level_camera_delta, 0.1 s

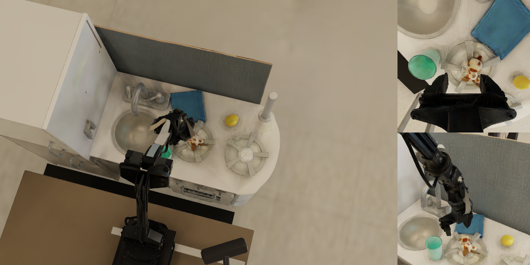R -73 1262 315, 6 100 0, 71 -4 71, 55. Camera 1368, -2 97 25, 100 2 0

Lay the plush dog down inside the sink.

R511503504502505498501
